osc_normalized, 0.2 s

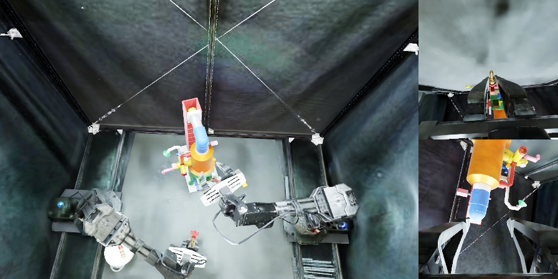R 89 -20 400, 76 37 -54, -52 84 -16, 52. L -111 34 56, 55 -12 -83, 23 97 1, 12. Camera -207 7 1226, 44 -2 -90, 4 -100 4

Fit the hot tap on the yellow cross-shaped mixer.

[-0.150, -0.044, -0.008, -0.097, -0.010, 0.105, -0.65, 0.066, -0.014, 0.044, -0.012, -0.115, -0.089, 1.00]
